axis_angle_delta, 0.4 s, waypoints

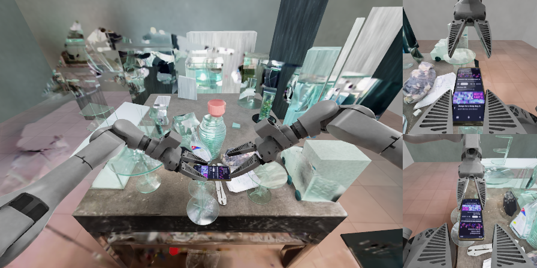R 490 -88 267, 4 77 -64, 100 -5 0, 98. L 497 17 223, -5 -85 -53, -100 5 1, 71. Base. Camera 56 24 725, 81 0 -59, 0 -100 -1

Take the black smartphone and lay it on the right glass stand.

right position: 0.4 4.7 -4.2; rotation: 0.73 -0.64 0.25 0.1; gripper: 10.0
left position: 0.0 0.0 0.0; rotation: 0.97 0.18 0.16 0.2; gripper: 2.9
